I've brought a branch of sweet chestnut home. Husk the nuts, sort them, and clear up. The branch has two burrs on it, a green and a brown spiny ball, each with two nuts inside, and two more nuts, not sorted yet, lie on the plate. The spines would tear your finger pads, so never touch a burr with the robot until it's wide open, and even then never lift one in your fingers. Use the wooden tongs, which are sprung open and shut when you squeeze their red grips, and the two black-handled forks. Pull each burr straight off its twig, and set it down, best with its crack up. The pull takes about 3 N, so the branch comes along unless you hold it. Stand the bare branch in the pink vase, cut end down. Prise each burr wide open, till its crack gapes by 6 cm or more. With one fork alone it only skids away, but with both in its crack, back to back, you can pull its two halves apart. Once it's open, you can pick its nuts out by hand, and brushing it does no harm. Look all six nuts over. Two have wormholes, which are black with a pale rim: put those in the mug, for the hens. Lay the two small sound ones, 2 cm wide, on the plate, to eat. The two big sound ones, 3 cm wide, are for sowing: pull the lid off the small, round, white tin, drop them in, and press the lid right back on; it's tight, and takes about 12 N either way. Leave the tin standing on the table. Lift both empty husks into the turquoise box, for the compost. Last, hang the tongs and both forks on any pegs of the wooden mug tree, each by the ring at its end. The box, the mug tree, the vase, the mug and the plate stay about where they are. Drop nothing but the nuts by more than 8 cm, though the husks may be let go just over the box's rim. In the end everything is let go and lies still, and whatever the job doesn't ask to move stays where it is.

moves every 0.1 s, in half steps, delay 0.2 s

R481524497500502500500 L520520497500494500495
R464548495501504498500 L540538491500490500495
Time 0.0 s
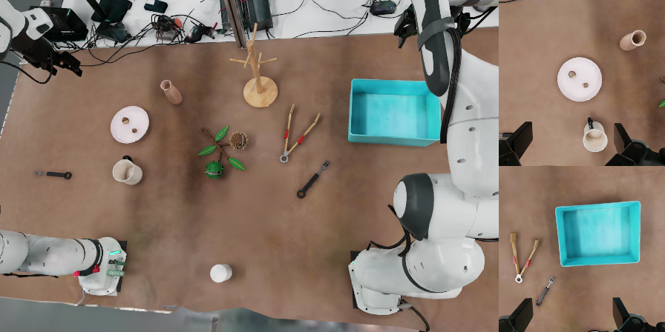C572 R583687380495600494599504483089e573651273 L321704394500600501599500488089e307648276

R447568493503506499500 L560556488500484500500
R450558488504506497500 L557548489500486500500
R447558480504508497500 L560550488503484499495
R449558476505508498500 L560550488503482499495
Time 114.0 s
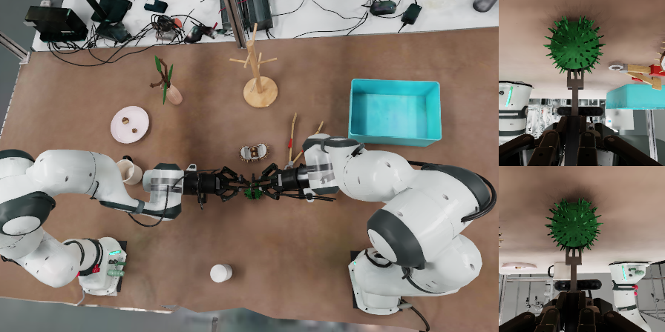C572 R463778314407537498502500400018e558650269 L458779314593536502498500600018e337660288

L497500496
L497500496
L497498496
R507500499 L488500496
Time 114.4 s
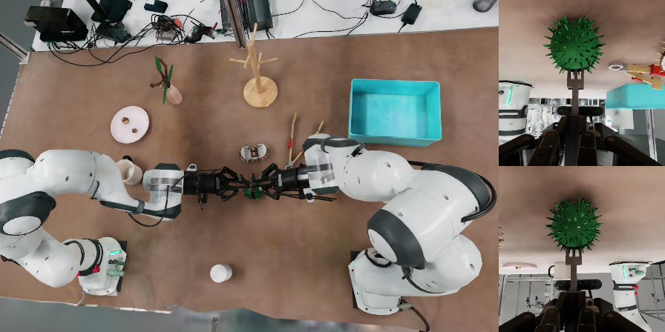C572 R463778314407537498502500400018e558650269 L458779314593536502498500600018e337660288

R516500499 L479500496
R525502499 L472500497
R532502499 L468498497
R537506494 L463500497
R542510492 L456504498
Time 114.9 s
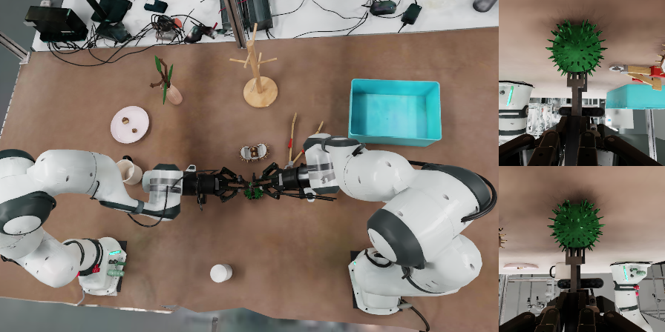C572 R464778315407538499501500400018e558650269 L457780313594535502498500600018e337660288

R546510490 L452506498
R548512489 L449506499
R551512488 L445508499
R554512487 L443508498502500505490
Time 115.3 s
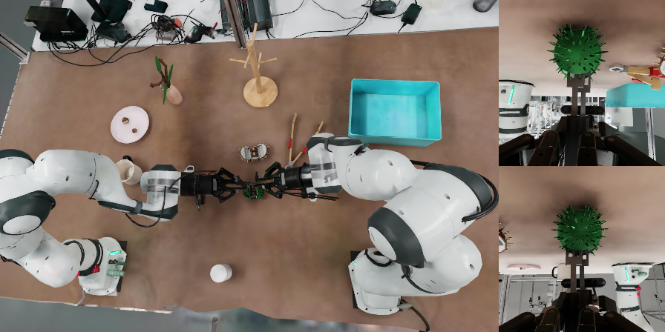C572 R466779316407537500501501400018e558650269 L455780313594534502498500600018e336659288

R556512486 L440508498502500505490
R556512486 L438508498501500507490
R548510486 L447508498501500507490
R539506486 L456506498501500507490
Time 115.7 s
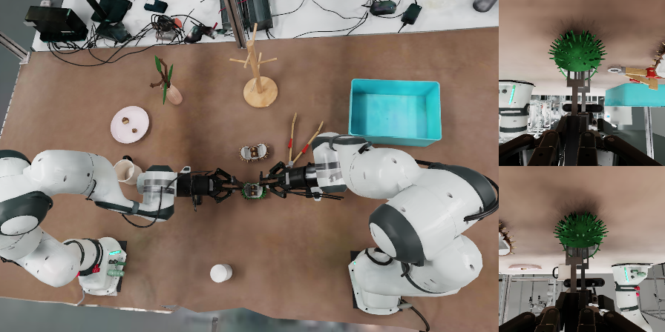C572 R471780316407537500501501400018e559650270 L451781313594533503497500600018e335658287

R531502484 L465502498
R528500485 L470500498
R521482486 L479480498
R512462486 L485462499
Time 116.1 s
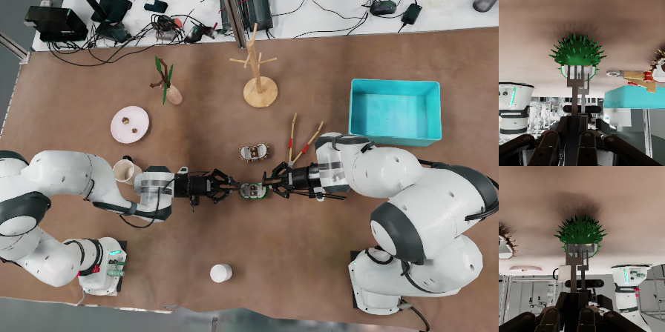C572 R472781316407538500501501400018e560650270 L449781313594534503496500600018e334658287

R509438487 L492438498
R506416485 L499422497
R504400479496496498490 L503410495
R504394471496494498490 L503404490
